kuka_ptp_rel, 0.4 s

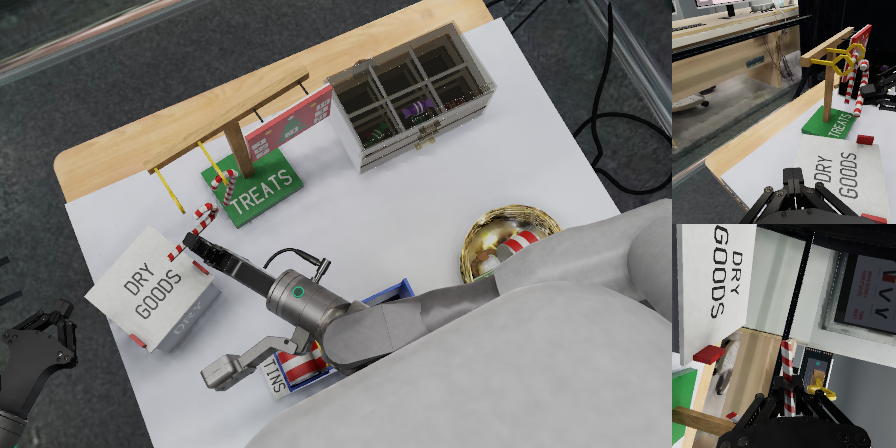R joints 25 19 -91 -85 -55 48 -8, 389 104 185, 83 51 -24, 10 29 95, 8. L joints 6 62 41 -75 -55 -39 -33, 383 281 186, 69 -70 -20, -71 -70 -1, 0. Camera 123 31 1012, 24 -12 -96, -44 -90 0

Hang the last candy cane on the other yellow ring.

R: PTP_REL {A1 0.64, A2 -0.64, A3 0.77, A4 1.18, A5 0.33, A6 -1.18, A7 0.24}
R: GRIP(0.0)
